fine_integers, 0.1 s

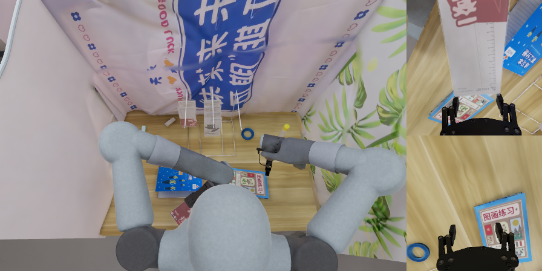R 359 -236 119, -5 -20 -98, -97 26 0, 71. L 237 14 155, 0 0 -100, 75 67 0, 68. Camera 35 54 1211, 39 2 -92, 5 -100 -1
35866,-23636,11938,18072,-23576,1874,7060,23694,1408,15499,12827,28619,-36,6755

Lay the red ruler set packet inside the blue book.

35841,-23612,11929,18072,-23575,1856,7060,22504,-122,13195,13816,28150,-48,5360
